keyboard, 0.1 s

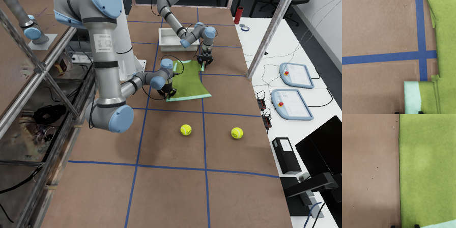R -24 979 842, 0 100 0, 99 0 -12, 28. L 282 979 1193, 0 100 0, -99 0 11, 28. Camera 994, 0 82 58, 100 -1 0

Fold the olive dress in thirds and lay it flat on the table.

R> a1 r3 s1 x1 L> a1 r2 w1
